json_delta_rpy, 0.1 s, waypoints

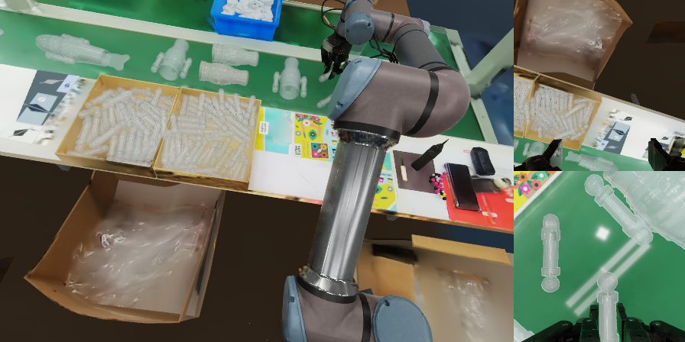R 814 -516 45, 0 0 -100, 89 45 0, 22. L 377 370 423, 49 1 -87, -2 100 0, 88. Camera 75 2 757, 45 -19 -87, -21 -97 11

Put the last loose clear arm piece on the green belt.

{"right": {"position": {"x": 3.8, "y": -6.5, "z": -4.2}, "rotation": {"roll": 0.2, "pitch": 0.2, "yaw": -0.2}, "grip": 0.00}}
